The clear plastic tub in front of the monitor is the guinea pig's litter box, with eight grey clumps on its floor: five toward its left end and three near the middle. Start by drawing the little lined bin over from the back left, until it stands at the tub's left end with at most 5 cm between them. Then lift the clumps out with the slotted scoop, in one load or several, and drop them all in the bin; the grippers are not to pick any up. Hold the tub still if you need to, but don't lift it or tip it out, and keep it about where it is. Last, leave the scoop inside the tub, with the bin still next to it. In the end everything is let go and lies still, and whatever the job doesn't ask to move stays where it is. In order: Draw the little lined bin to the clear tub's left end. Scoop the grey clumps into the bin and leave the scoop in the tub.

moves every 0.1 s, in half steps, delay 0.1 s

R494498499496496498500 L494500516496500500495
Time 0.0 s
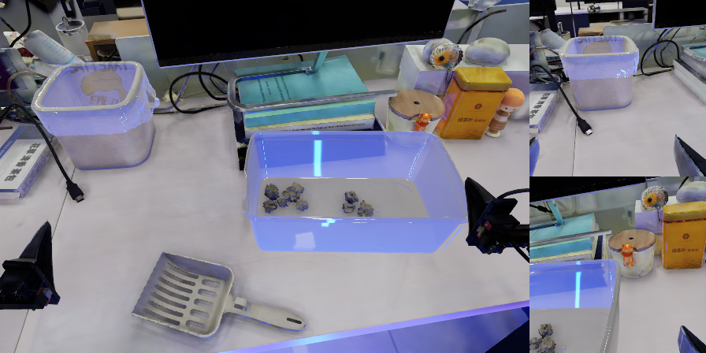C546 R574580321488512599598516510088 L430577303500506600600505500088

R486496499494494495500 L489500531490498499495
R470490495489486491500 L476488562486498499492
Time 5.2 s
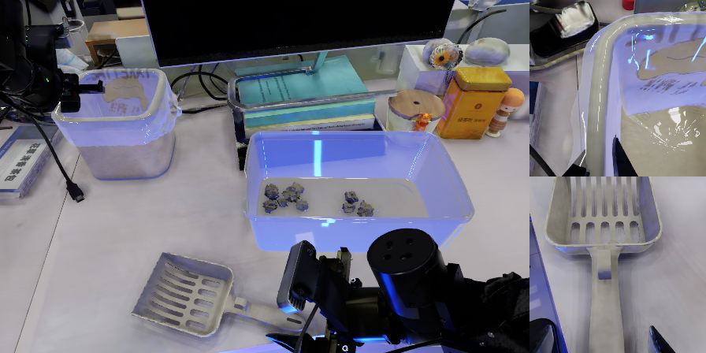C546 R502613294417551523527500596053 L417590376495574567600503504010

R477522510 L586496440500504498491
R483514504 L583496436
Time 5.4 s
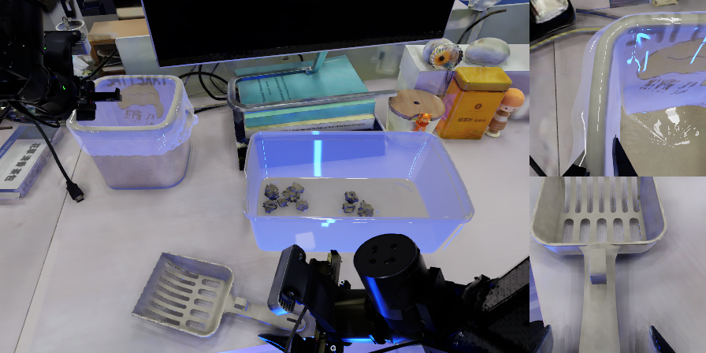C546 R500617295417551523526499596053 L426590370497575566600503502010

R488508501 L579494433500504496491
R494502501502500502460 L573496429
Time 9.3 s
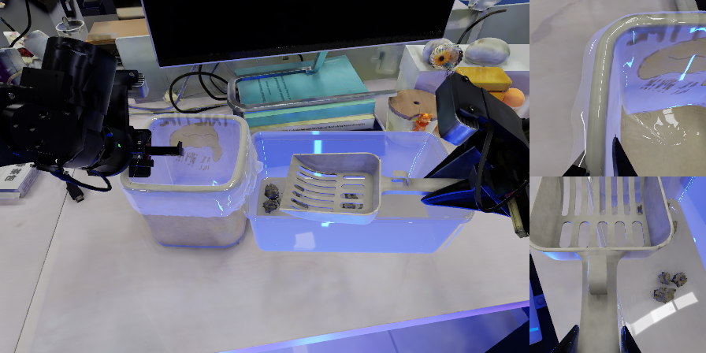C546 R548575315437575519524496597021 L454589341502575566600501496010

R576472570492492455490
R572478567491492453490
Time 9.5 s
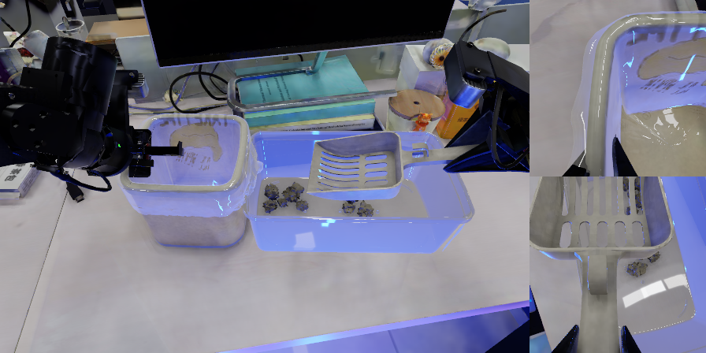C546 R555571323447583517522494597021 L454589341502575566600501496010

R561492558489490449490
R549502549489490447490
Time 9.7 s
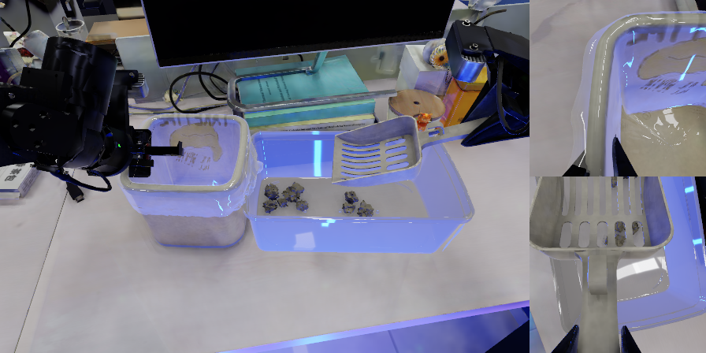C546 R562569331461591514519493598021 L454589341502575566600501496010

R535514538489490445490
R525522531491490445490
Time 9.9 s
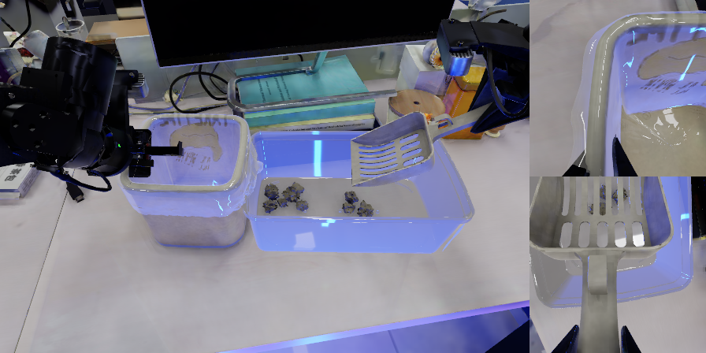C546 R566570336476597510514493599021 L454589341502575566600501496010

R516528526491490447490
R512530523493492449490
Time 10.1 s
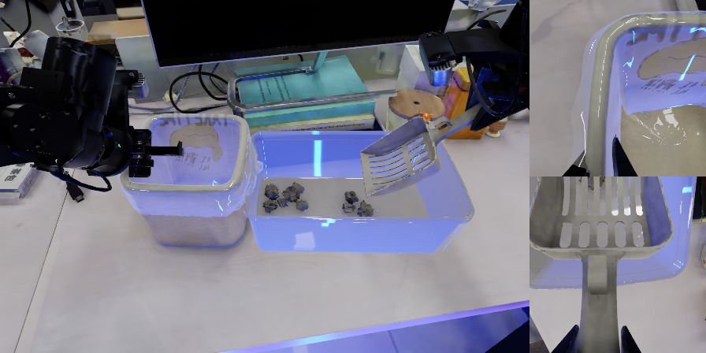C546 R568572339493599507508493599021 L454589341502575566600501496010

R508524517496494461490
R507516511497496472490
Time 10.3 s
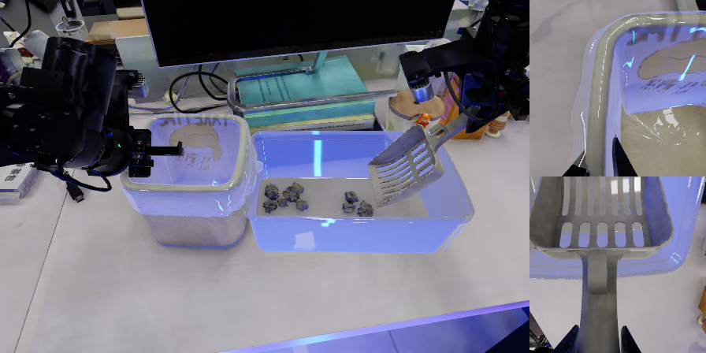C546 R568575341508600505503494600021 L454589341502575566600501496010

R508506505497500486490
R508502501499502492490
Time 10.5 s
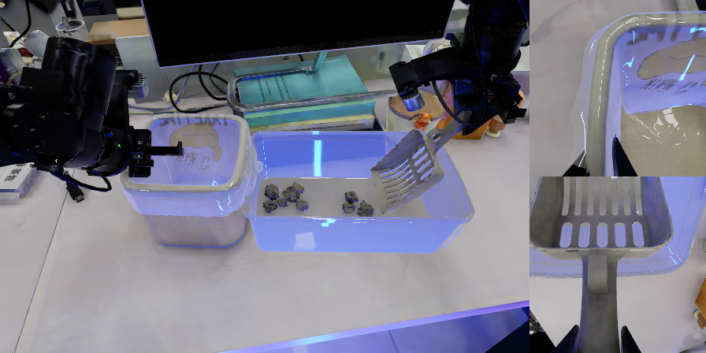C546 R568577342514599505501495600021 L454589341502575566600501496010

hold
hold
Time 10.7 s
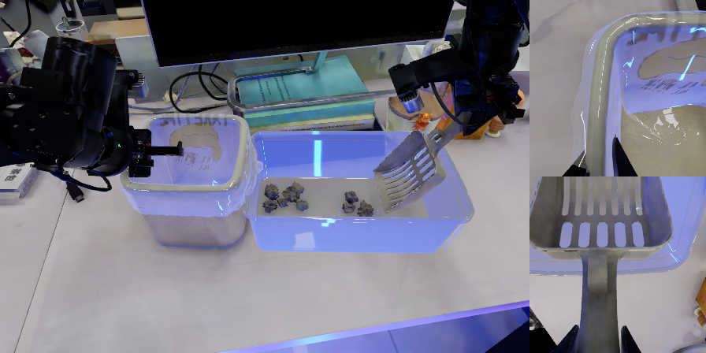C546 R569577343516599505502495600021 L454589341502575566600501496010

hold
hold
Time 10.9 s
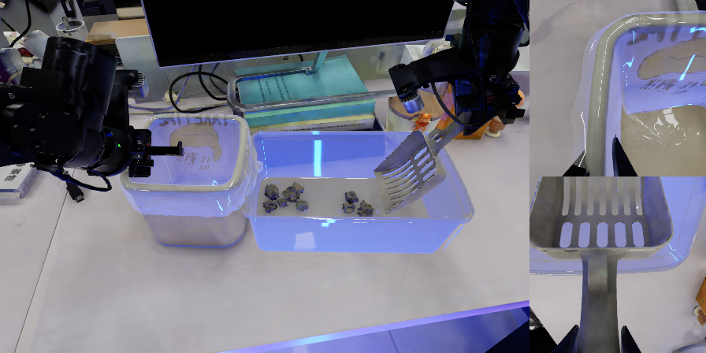C546 R569577343516599505502495600021 L454589341502575566600501496010

hold
hold
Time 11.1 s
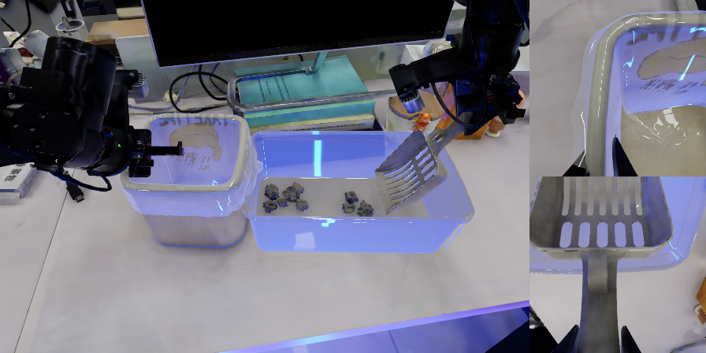C546 R569577342516599505502495600021 L454589341502575566600501496010

hold
hold
